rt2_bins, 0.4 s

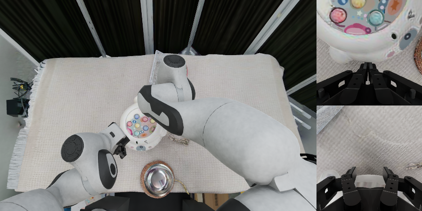R 525 31 92, -14 13 -98, -68 -73 0, 51. L 340 183 88, 18 -17 -97, -68 -73 0, 2. Camera 249 5 859, 35 4 -93, 9 -100 -1

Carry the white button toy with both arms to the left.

0 118 201 123 128 128 128 103 118 201 123 128 128 128 249
